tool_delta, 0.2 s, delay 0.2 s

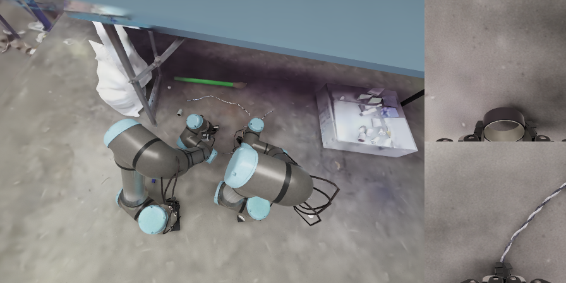R 259 1051 417, 0 100 0, -83 0 56, 2. L 55 1029 528, 35 89 30, -94 34 9, 44. Camera 1068, 5 92 40, 100 -5 0

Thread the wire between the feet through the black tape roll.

R500500475500500500498 L509505492508515454460
